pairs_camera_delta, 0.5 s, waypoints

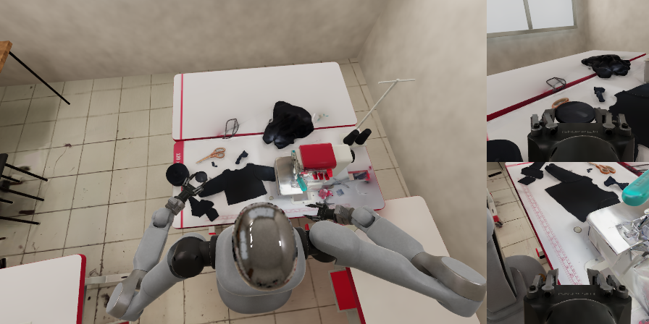R 320 251 1175, -62 5 79, 36 -87 33, 47. L -227 78 1245, 52 -66 55, 83 54 -14, 65. Camera 1285, -2 -39 -92

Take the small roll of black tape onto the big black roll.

R: position x=+78 y=-23 z=+11 rotation rx=-1.7 ry=+4.2 rz=+2.3 grip=-2 | L: position x=-48 y=-10 z=+8 rotation rx=-1.1 ry=+0.5 rz=-2.7 grip=-16
